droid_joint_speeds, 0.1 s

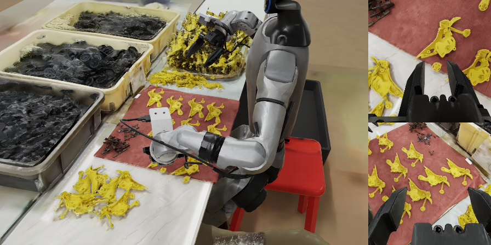R joints 6 -37 -27 -41 15 59 68, 233 -174 151, 56 62 -55, 74 -67 -1, 84. L joints -10 57 -6 -5 -6 32 -71, 257 192 47, 26 -55 -80, -90 -44 1, 31. Camera 51 863 687, 17 -78 -60, -98 -21 0

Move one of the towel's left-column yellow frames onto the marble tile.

[0.00, 0.00, 0.00, 0.00, 0.00, 0.00, 0.00, 0.00, 0.02, -0.09, -0.06, 0.22, 0.06, -0.23, 0.06, 0.64]
